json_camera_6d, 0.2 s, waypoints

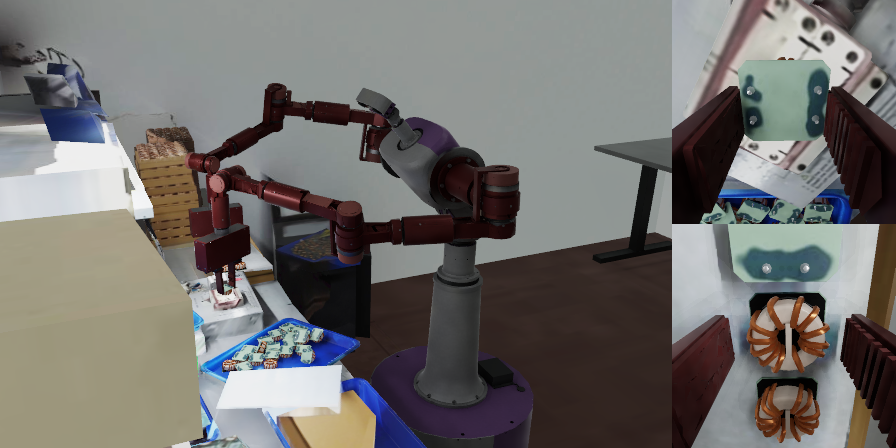R -376 97 2061, 0 94 33, -92 13 -36, 48. L -302 171 1768, 1 94 35, 60 -28 75, 35. Base. Head 0 55. Camera 873, 0 -94 -34
{"right": {"position": [-0.376, 0.097, 2.061], "rotation": [0.385, 0.307, -0.870, -0.923, 0.132, -0.362], "gripper": 0.048}, "left": {"position": [-0.302, 0.171, 1.768], "rotation": [-0.799, -0.206, 0.565, 0.602, -0.284, 0.747], "gripper": 0.035}, "base": [0.000, 0.000, 0.000], "head": [0.000, 0.959]}

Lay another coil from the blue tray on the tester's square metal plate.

{"right": {"position": [-0.376, 0.101, 2.062], "rotation": [0.384, 0.307, -0.871, -0.923, 0.131, -0.361], "gripper": 0.024}, "left": {"position": [-0.301, 0.174, 1.770], "rotation": [-0.799, -0.205, 0.566, 0.602, -0.285, 0.746], "gripper": 0.052}, "base": [0.000, 0.000, 0.000], "head": [-0.001, 0.960]}
